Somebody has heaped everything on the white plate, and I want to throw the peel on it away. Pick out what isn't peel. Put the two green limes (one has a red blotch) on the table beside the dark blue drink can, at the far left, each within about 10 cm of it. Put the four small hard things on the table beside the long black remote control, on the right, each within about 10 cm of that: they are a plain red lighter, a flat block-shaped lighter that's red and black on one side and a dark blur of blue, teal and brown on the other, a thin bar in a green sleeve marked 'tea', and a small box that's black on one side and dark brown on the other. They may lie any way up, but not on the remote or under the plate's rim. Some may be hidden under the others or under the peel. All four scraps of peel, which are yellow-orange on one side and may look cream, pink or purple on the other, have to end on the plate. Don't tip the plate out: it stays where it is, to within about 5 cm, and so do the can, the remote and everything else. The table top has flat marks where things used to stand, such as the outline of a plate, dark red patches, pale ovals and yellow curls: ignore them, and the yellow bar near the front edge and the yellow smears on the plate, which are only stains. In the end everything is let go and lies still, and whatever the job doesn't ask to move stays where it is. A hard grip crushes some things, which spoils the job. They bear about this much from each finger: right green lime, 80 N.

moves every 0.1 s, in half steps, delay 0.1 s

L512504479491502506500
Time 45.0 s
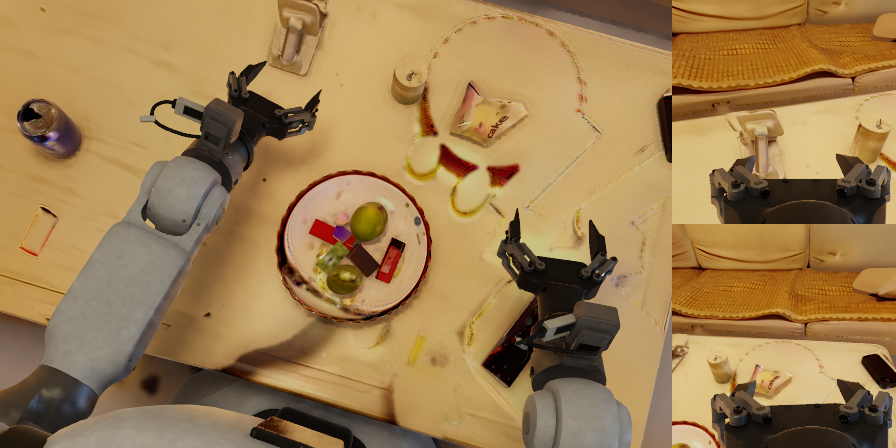C579 R561753303510555583599502486090e546702151 L480785358541557572588497453090e414715225

L523506456482504512500
L544502430475506516492
L552506414468508522492e493500514
L564504401463510525487e379460651
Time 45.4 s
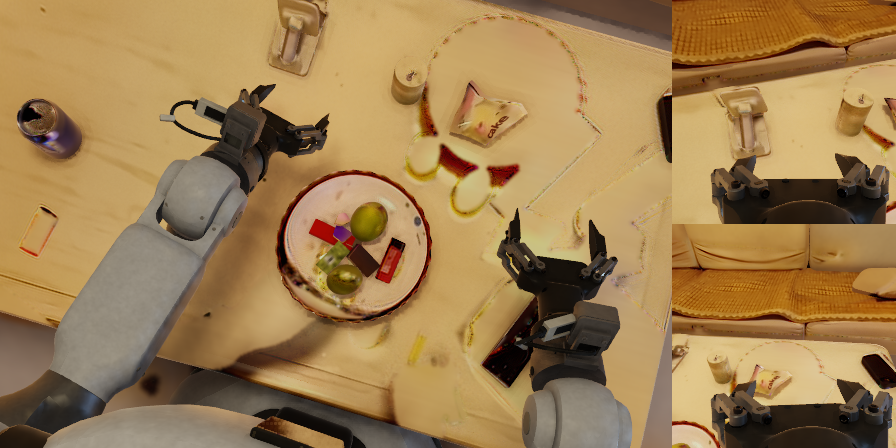C579 R561753303510555583599502486090e546702151 L484788347535572560587498451086e414714227

L566500403463512527491
L556516378453516537489e406408778
L552534340441520546493e471396784
L533542330438520553500e523396761
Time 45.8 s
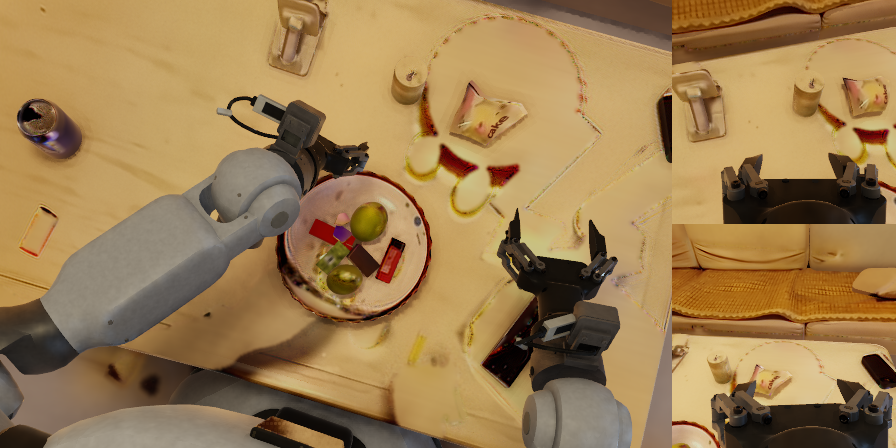C579 R561753303510555583599502486090e546702151 L500785335533583544586494449073e403709251

L515542334440520559500e567402729
L496536366454516552500e572422670
L493524405472512539500e565444612
L493508463490508521500e537472553
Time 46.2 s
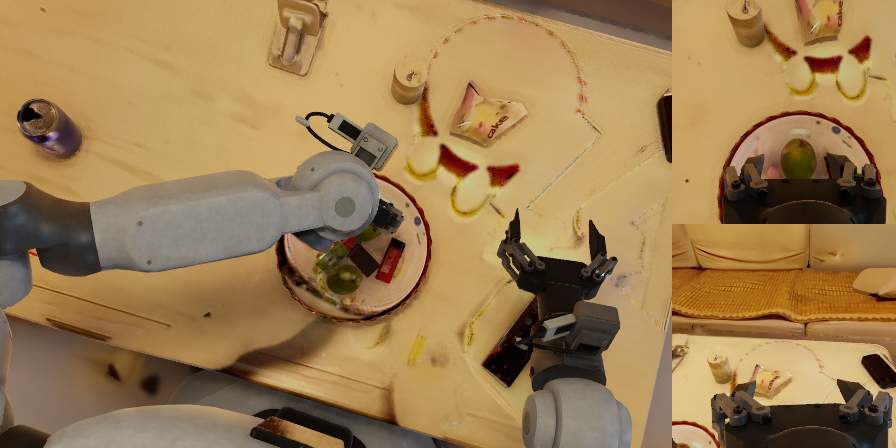C579 R561753303510555583599502486090e546702151 L507791310515598515582496443071e409698280

L497504495499504506500
L495502505
L497500503
L499500504
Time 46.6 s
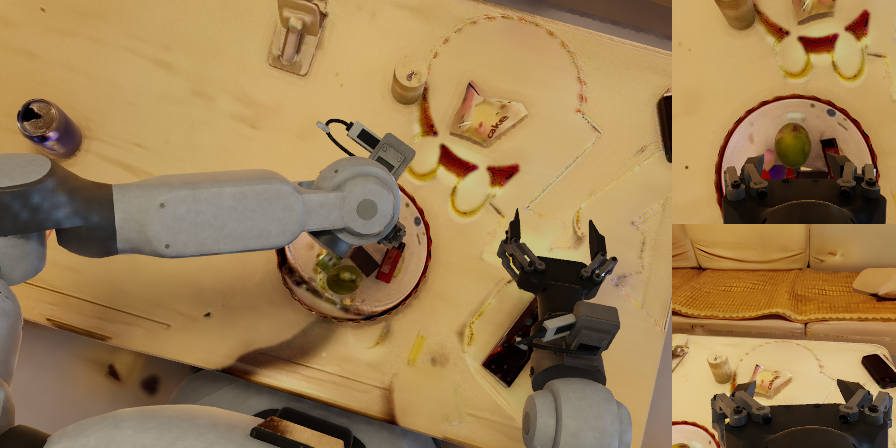C579 R561753303510555583599502486090e546702151 L506791307510599512581499441071e413695285

hold
hold
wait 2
L500518502
L503538503
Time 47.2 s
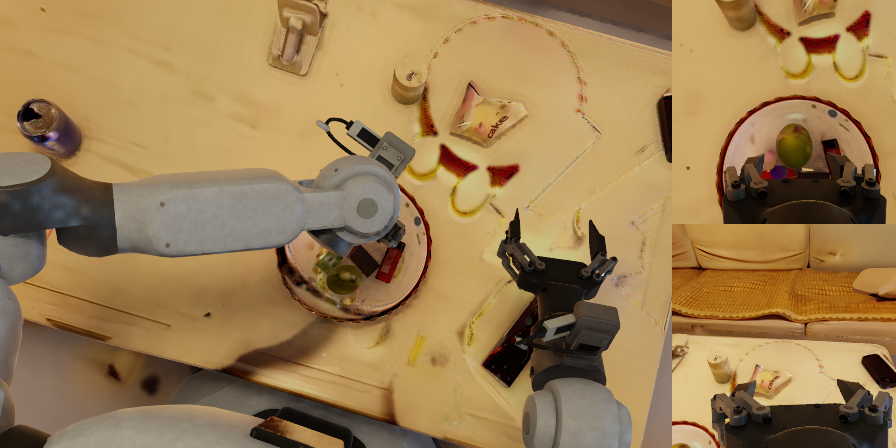C579 R561753303510555583599502486090e546702151 L506792308510599512581500441071e414695286

L503556503e521490518
L500564502e526486523
L496550511
L498536509
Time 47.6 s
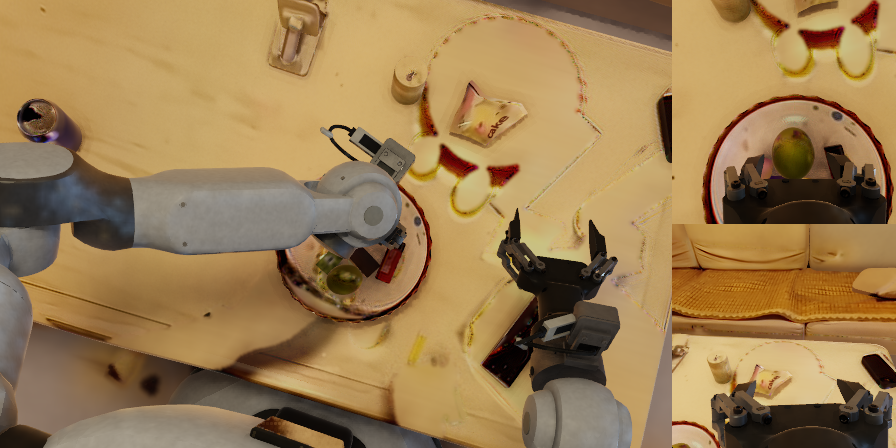C579 R561753303510555583599502486090e546702151 L507802309510599512581499441071e418694288

L501524504
L502518502e515478527
L502510498500498500460e511476528
L499500506502502500460
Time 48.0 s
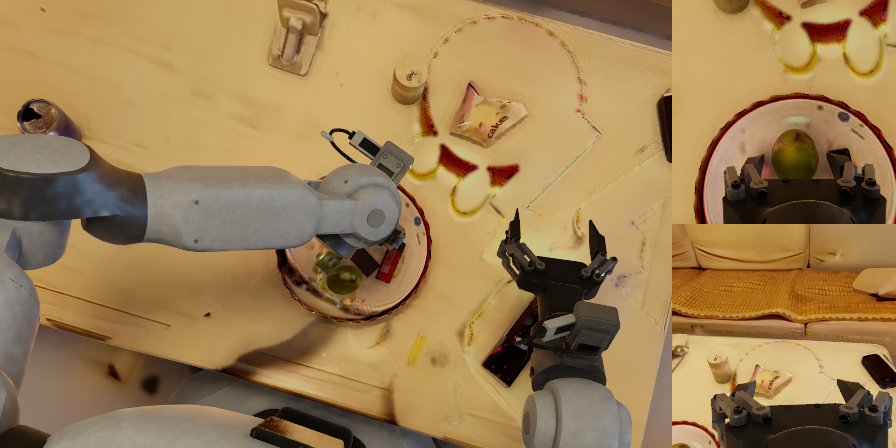C579 R561753303510555583599502486090e546702151 L507807309510599512581499442066e420693290

L500500500500500500460
L500500498500500500460
L500500498500500500460
L500500498500500500460
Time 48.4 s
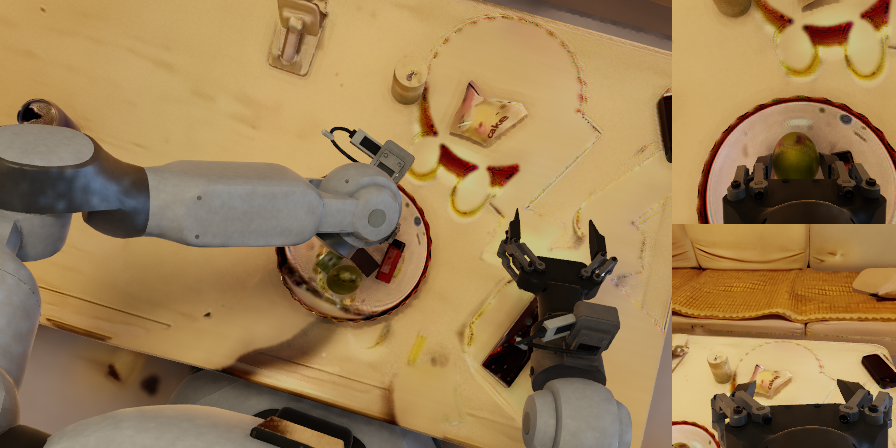C579 R561753303510555583599502486090e546702151 L507807310509599512581500441052e421691292

L500486498
L500472498
L504452501
L507438505e489460533
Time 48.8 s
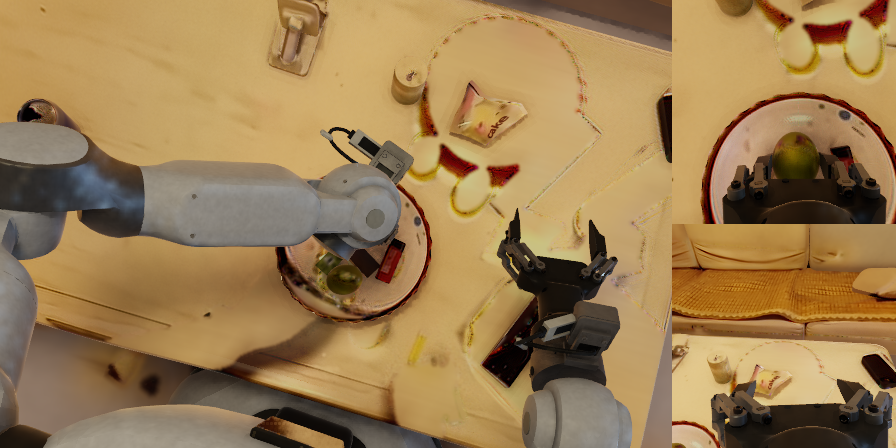C579 R561753303510555583599502486090e546702151 L506804309509599512581500441052e420690293

L507442505e492456539
L504452507
L500476500
L502490500
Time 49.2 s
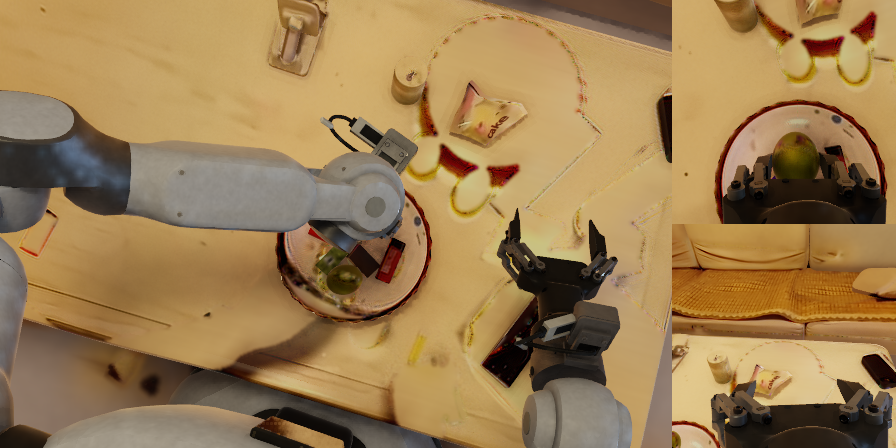C579 R561753303510555583599502486090e546702151 L507794309509599512581500441052e418684297

hold
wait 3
L473500506500492500490
L443500511500486500490
L405502516500478500490
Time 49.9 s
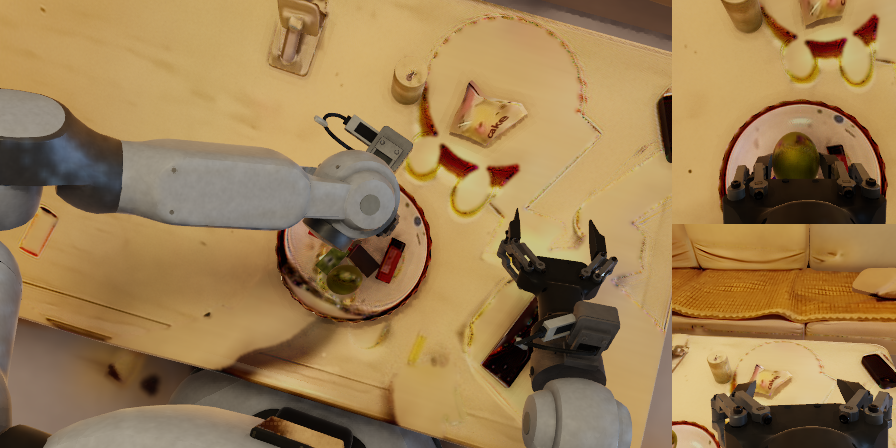C579 R561753303510555583599502486090e546702151 L504793311509599513583500444052e414683297

L386502512498474500490e409472488
L372502515498470500490e401468482
L370502515500470500490
L370504513500468498490
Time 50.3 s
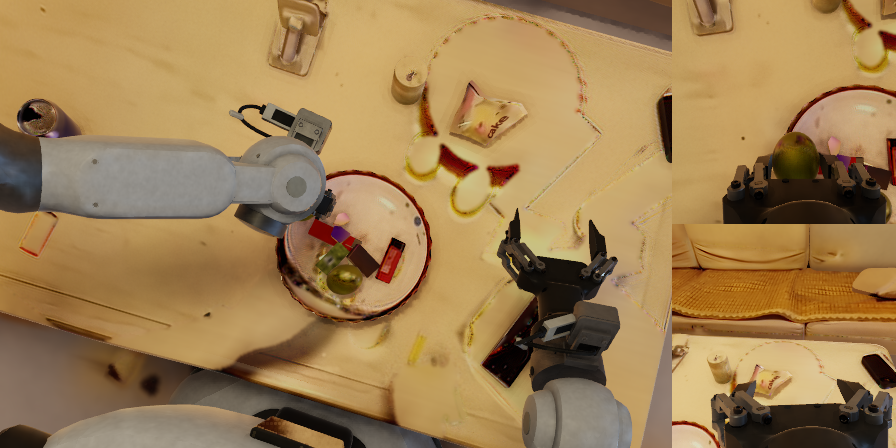C579 R561753303510555583599502486090e546702151 L480793315506599515592500461052e397678294

L372506513498470498490
L369508518498470500490
L369510520500468500490
L368512516500468500490e431472450
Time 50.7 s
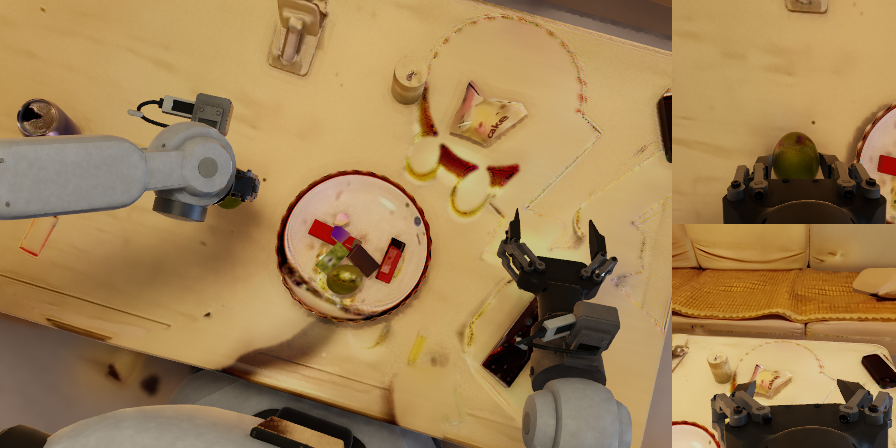C579 R561753303510555583599502486090e546702151 L454794320503599515598500483052e379671287

L366512516500468500490e437474451
L365514519500468500490
L361514522500468502490
L363516521498468502490
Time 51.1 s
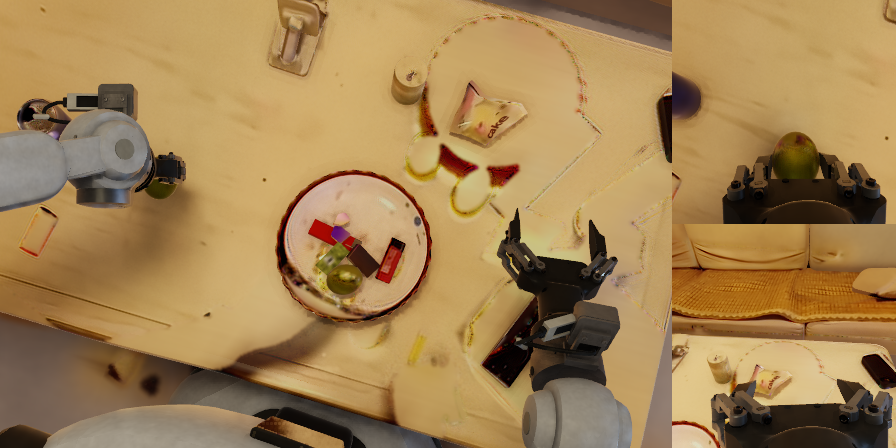C579 R561753303510555583599502486090e546702151 L427796324500599516600499505052e367664279

L363518521498468500490
L382536521500478502490
L401554515500488502490
L447558502e508530490
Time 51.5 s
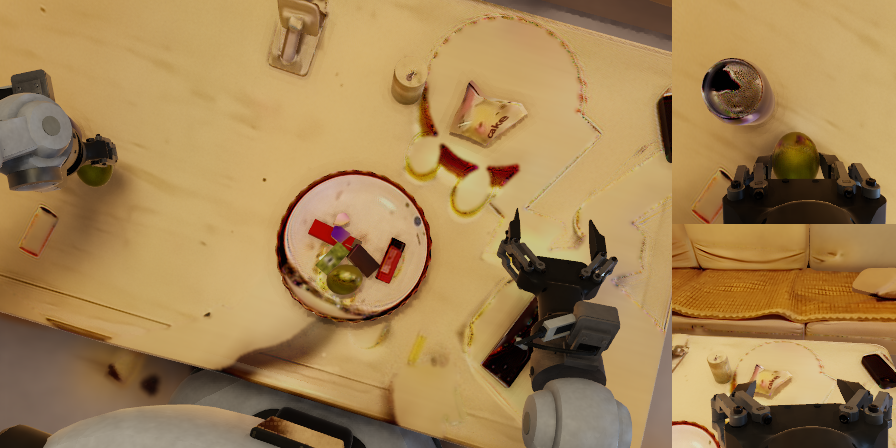C579 R561753303510555583599502486090e546702151 L404801329498599516597499523052e362660275

L470550497e513534493
L497534497
L498522498
L496516499
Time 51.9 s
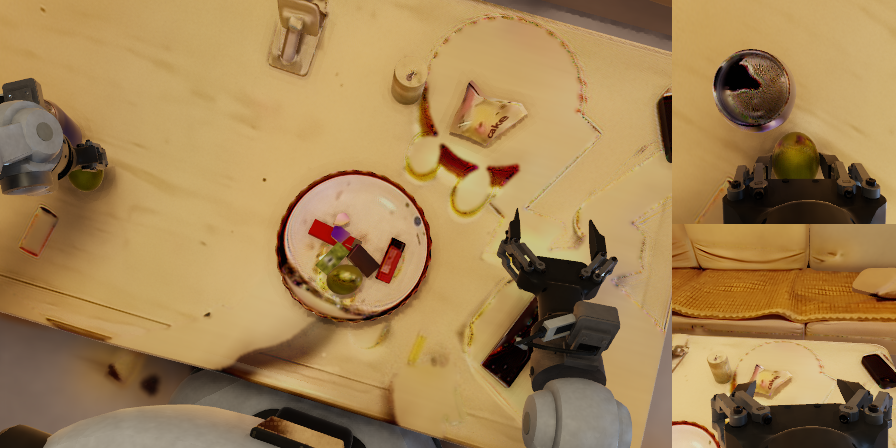C579 R561753303510555583599502486090e546702151 L399809329497599515597499524052e364665274

L497512497
L497508497500500502520
L497506497500500502520
L499504496500500500517
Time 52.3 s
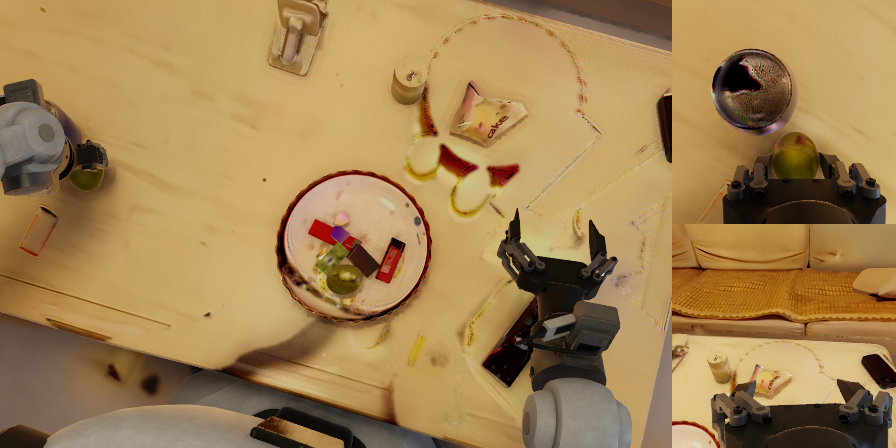C579 R561753303510555583599502486090e546702151 L399810329497599515597499525059e365666274

L497504495500500500506
L497504495
L497502497
hold
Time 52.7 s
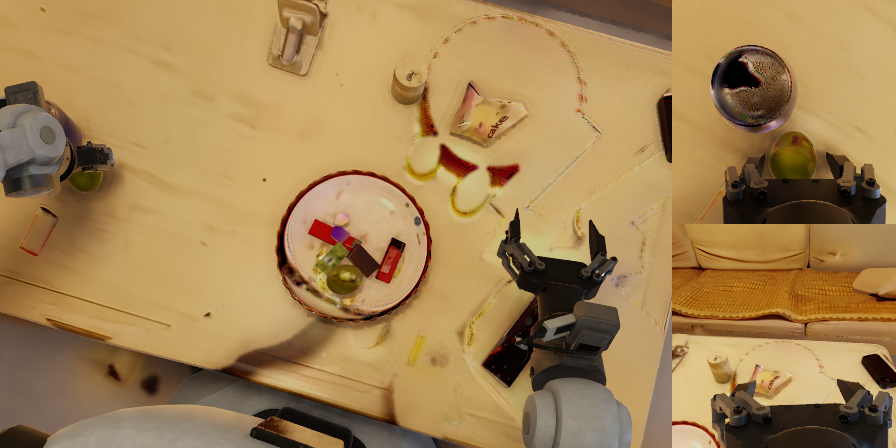C579 R561753303510555583599502486090e546702151 L399811329497599515597499525070e365665274

hold
L501474496
L504446491
L545436480498518500500
L590440471498538498500
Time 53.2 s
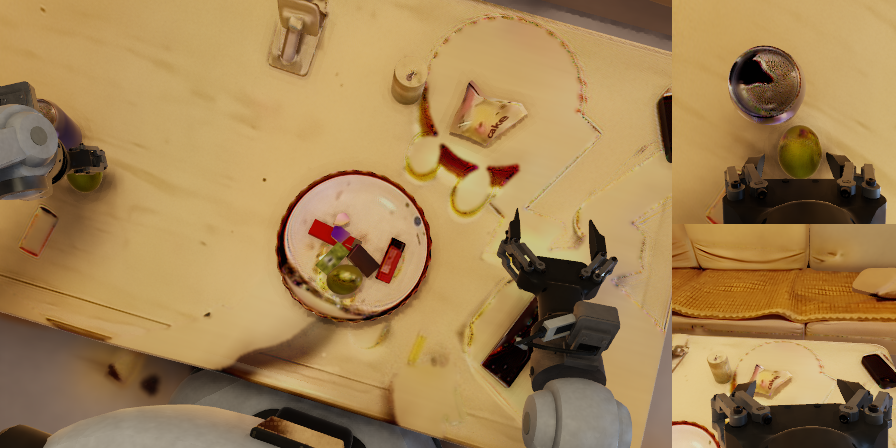C579 R561753303510555583599502486090e546702151 L398805326495599515597501523070e363662273

L626460459495550497500
L629478452494552501500
L637484452494552501500
L637484452494552499500
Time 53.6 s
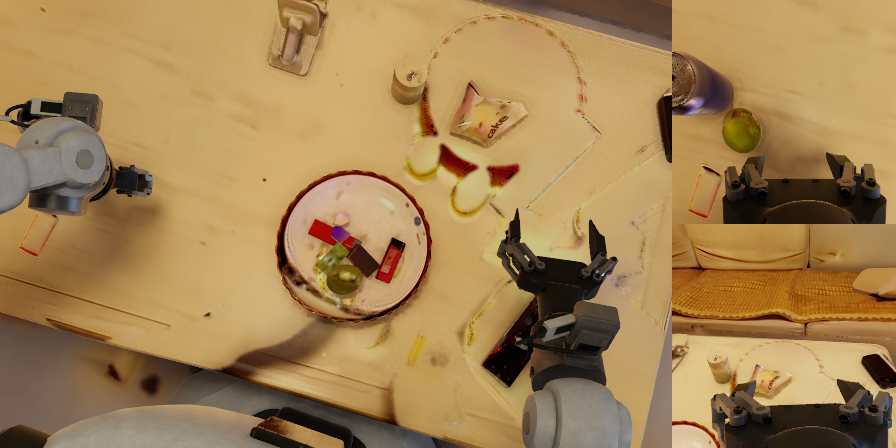C579 R561753303510555583599502486090e546702151 L420798318499599512599503489070e364662276

L631484455494552499495e543542525
L629484456494552501495e550542532
L632484457496552501495
L632482457496552501500
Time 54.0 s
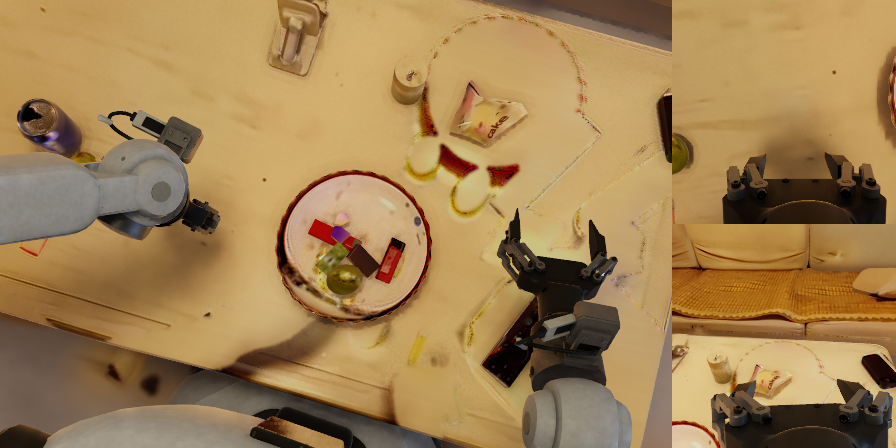C579 R561753303510555583599502486090e546702151 L445796308501600507588503453066e374670282

L629486454494552501500
L629488456494552501500e606498585
L626494459496552501500e631472605
L619496464498554502500
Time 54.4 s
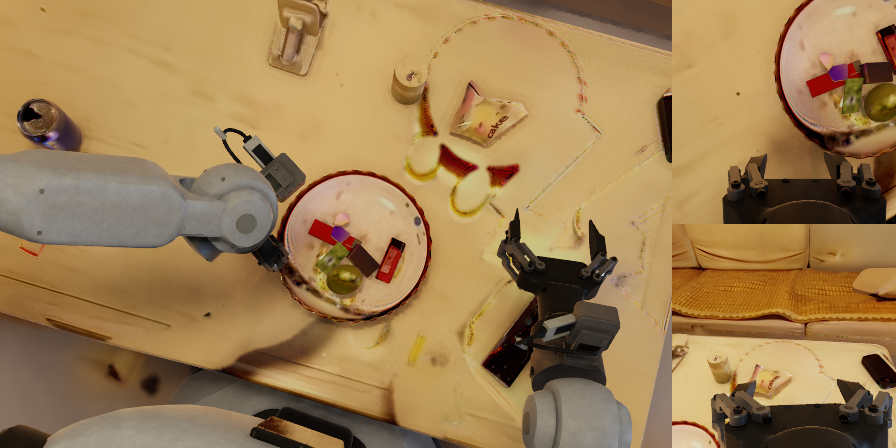C579 R561753303510555583599502486090e546702151 L471794297502600502565500424065e392674294

L608500463497550505495
L605502464497546503495e665452565
L576500483500526502500
L550500493503508503500
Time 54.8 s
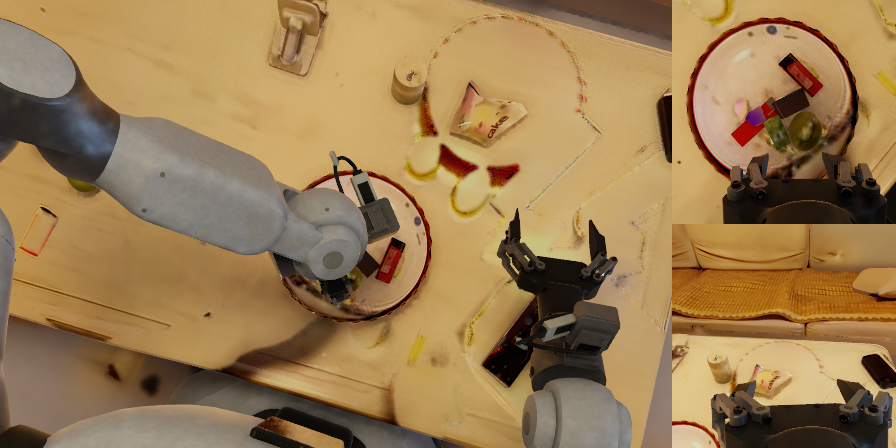C579 R561753303510555583599502486090e546702151 L494794288501600498537498407061e420668309

L524502497e541492507
L512500497e524488507
L500498508
L501498504
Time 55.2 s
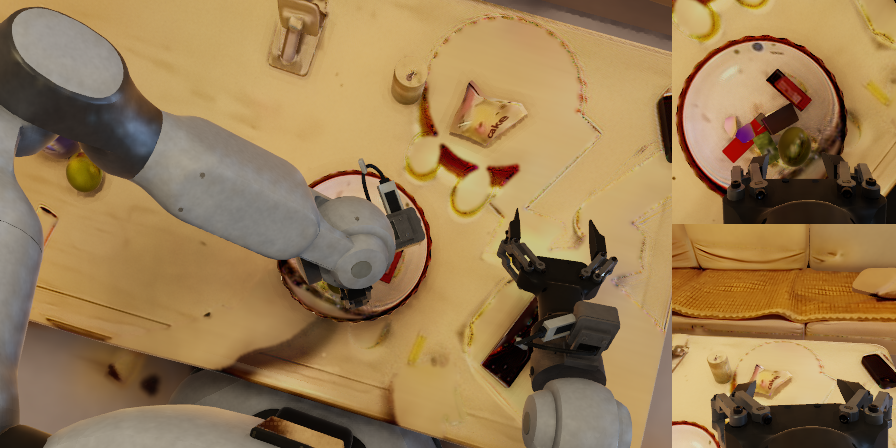C579 R561753303510555583599502486090e546702151 L498794287500600499536499407061e429666310

hold
hold
L502514500
L502532498
L499546494e534502498
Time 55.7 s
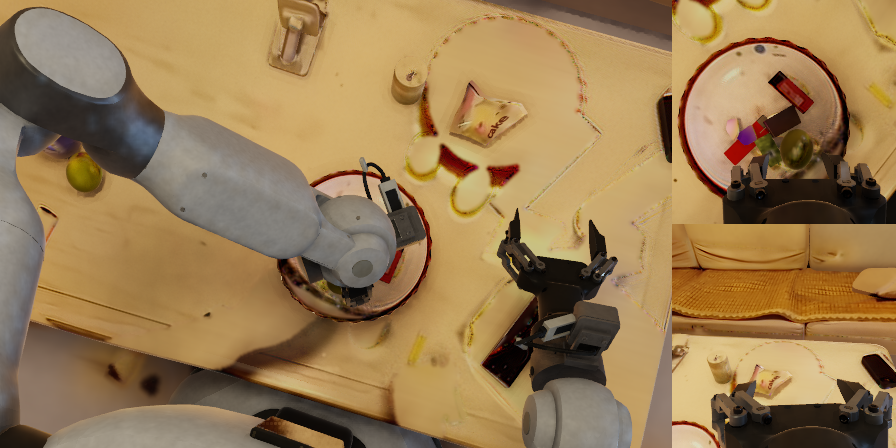C579 R561753303510555583599502486090e546702151 L499796287500600499536499407061e431666310

L497548495e543498500
L495536505
L494528508
L498520500
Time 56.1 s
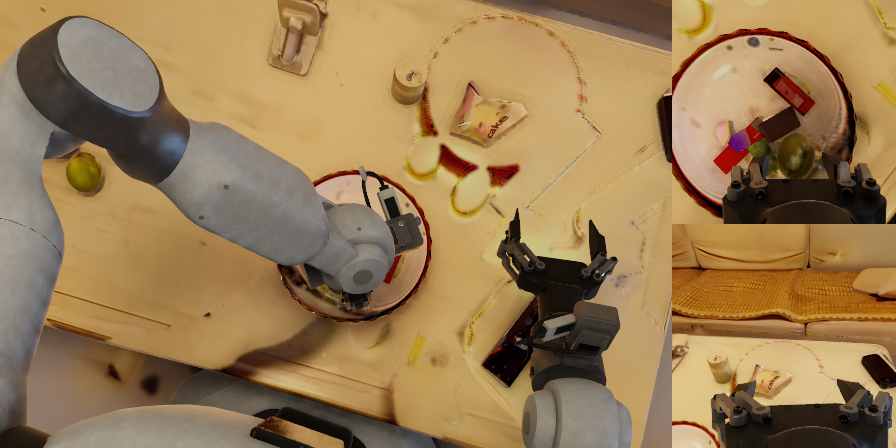C579 R561753303510555583599502486090e546702151 L499804287500600499536499407061e436667310

L499516494e525490502
L500508498500500500460e524486505
L497502505502502500460
L497500505502500500460
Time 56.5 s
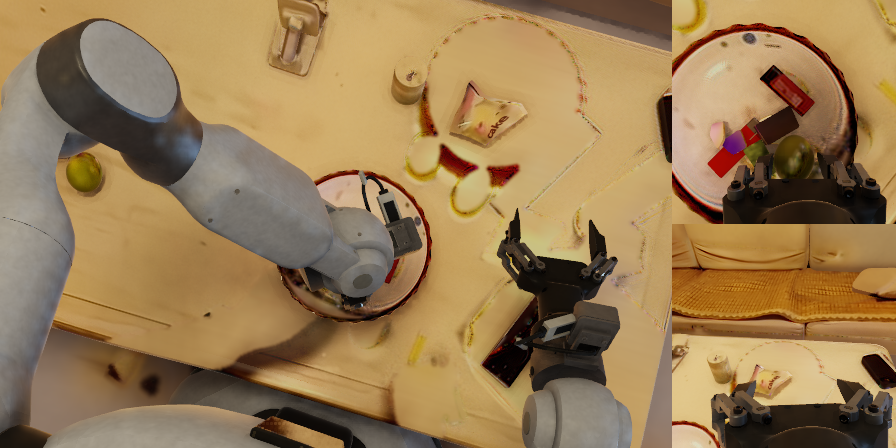C579 R561753303510555583599502486090e546702151 L499806286500600499536499407046e440667309

L498500500500500500460
L498500500500500500460
L498500500500500500460
L498488500
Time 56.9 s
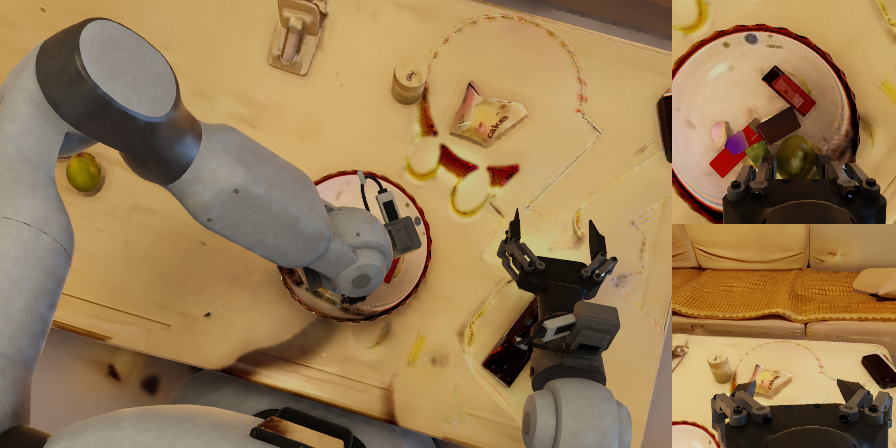C579 R561753303510555583599502486090e546702151 L498806286500600499536499407042e439666310

L500474500
L502458500
L506448499e504456518
L506452499e508454517
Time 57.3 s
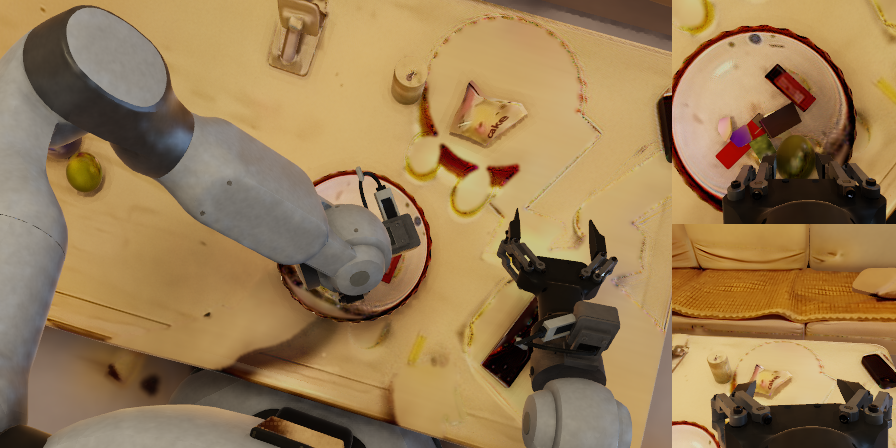C579 R561753303510555583599502486090e546702151 L498801286500600499536499407042e438663311

L503458503
L500478500
L502492500
hold
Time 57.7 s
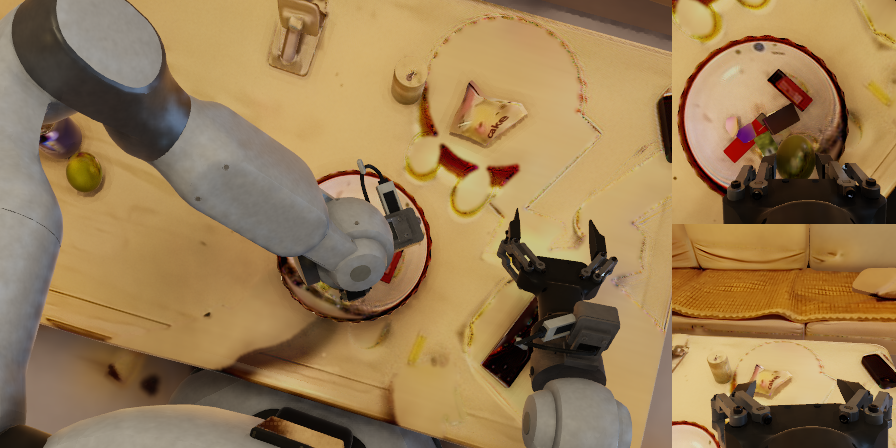C579 R561753303510555583599502486090e546702151 L498794287500600499536499407042e438656314

hold
L476498514
L453498529
L418500554
L401500562e443450513
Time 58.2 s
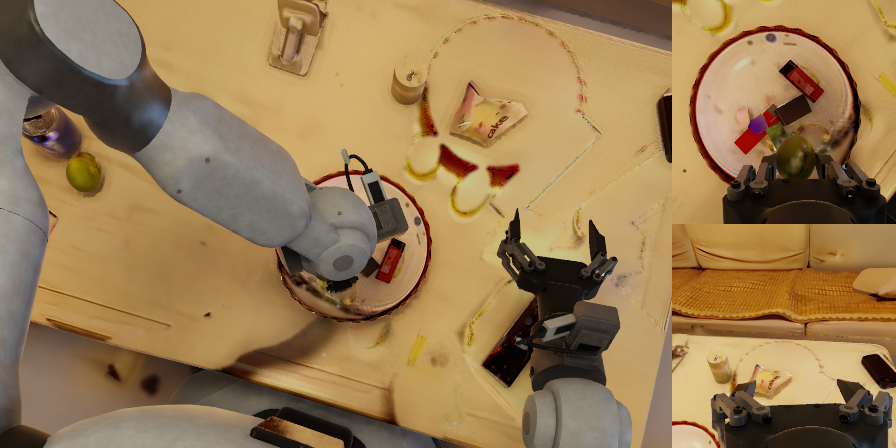C579 R561753303510555583599502486090e546702151 L492794291501600499535499407042e433654315

L387500569e443442511
L386498573
L381502572
L383504572
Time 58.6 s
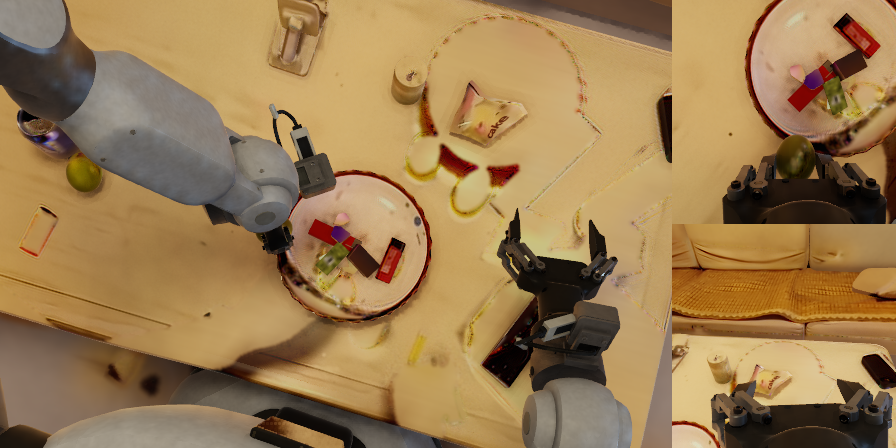C579 R561753303510555583599502486090e546702151 L470794304501600499535499406042e420644316

L382504576
L383504578
L383506578e457474491
L382508576e461482491
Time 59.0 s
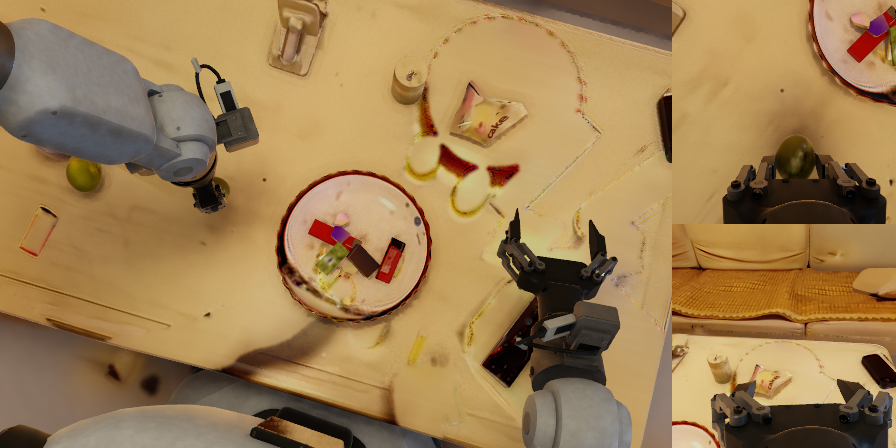C579 R561753303510555583599502486090e546702151 L447795318501600498535498406042e408639314

L381506579
L381506579
L381508581
L379512581
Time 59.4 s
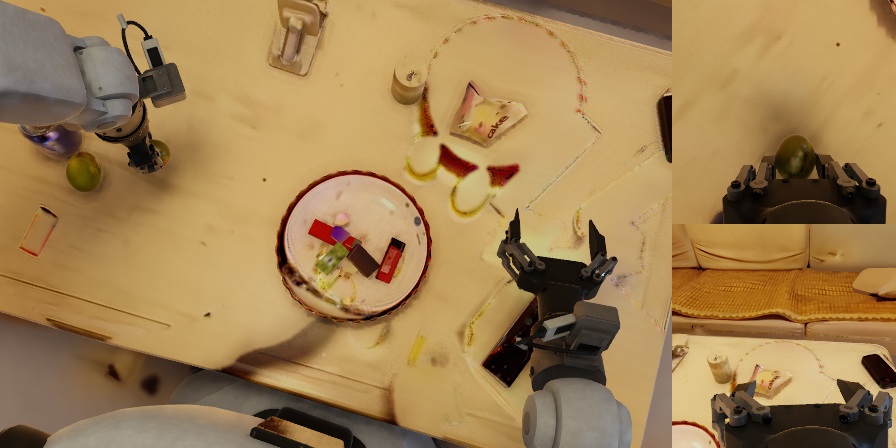C579 R561753303510555583599502486090e546702151 L425797332501600498535498406042e401637312

L396534565e476544485
L415554548e489566486
L458556524
L482546512
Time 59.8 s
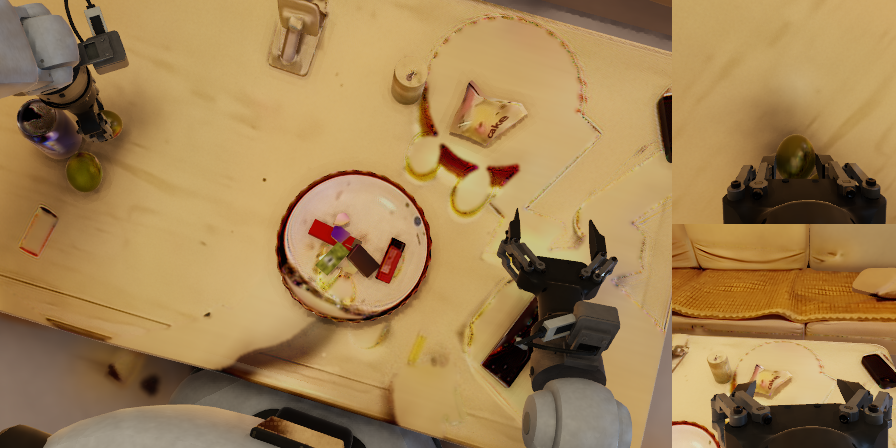C579 R561753303510555583599502486090e546702151 L406804344500600499536499407042e397644310

L501532504
L500522500
L500514502
L504510499
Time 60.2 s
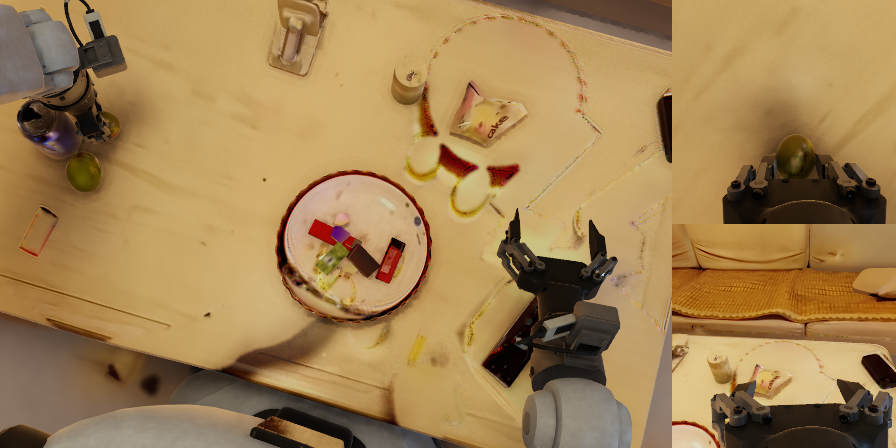C579 R561753303510555583599502486090e546702151 L405809345500600499536499407042e400650309

L504506499500500500520
L504504499500500500520
L504502499500500500517
L502502500500500500505
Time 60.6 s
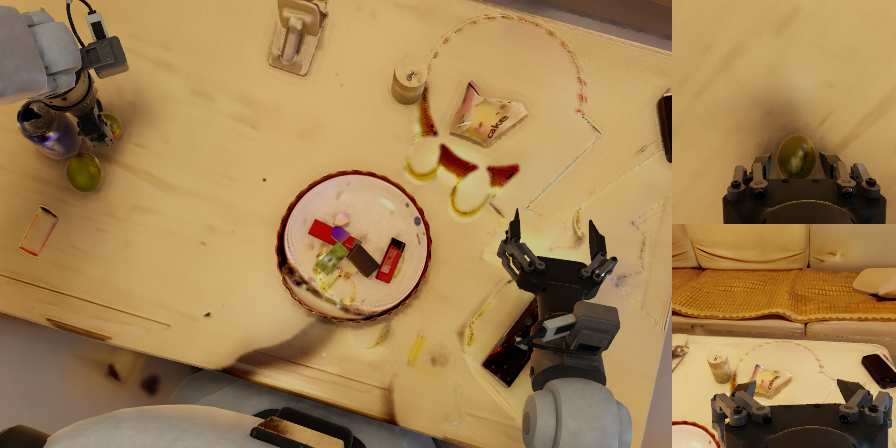C579 R561753303510555583599502486090e546702151 L405810345500600499536499407057e400651309

hold
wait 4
R481522496490504502492 L500480500
R461542492479506505492 L500460500
R431564493467508510479e474532547 L499432504
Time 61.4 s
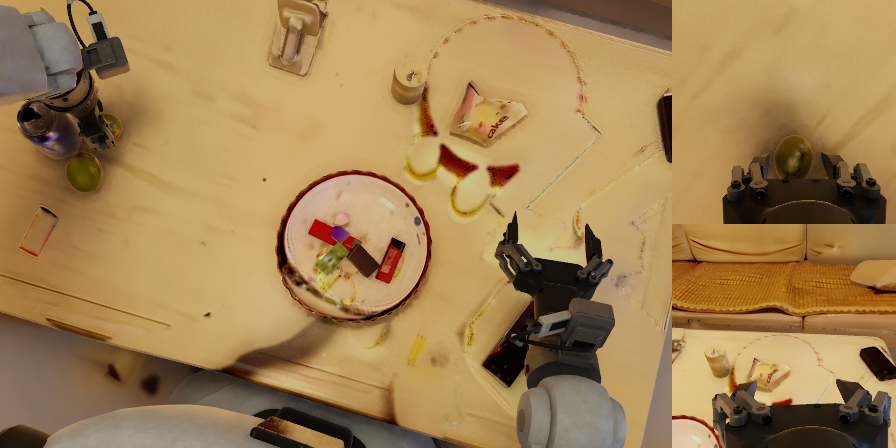C579 R559756302511560579599502484086e546703153 L406808344500600499536499407060e399649309

R421578494460512511483e564526572 L498416500
R402588494456512514473 L500408500
R402600485449510510481e620518637 L504410499e448428481
R396606483447510510474e557528649 L504426499e454444480
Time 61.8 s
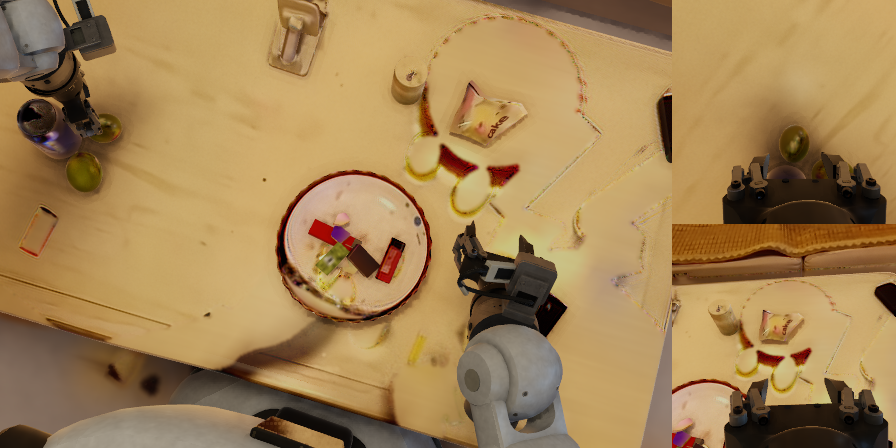C579 R543772300512581558596506473060e554708168 L405792345499600499536500407060e393635309

R400604486449510510483e498532642 L510442500
R408594490453510511489 L508468498
R416588491455512510500 L500488498
R433566493471508509500e465512578 L495498495
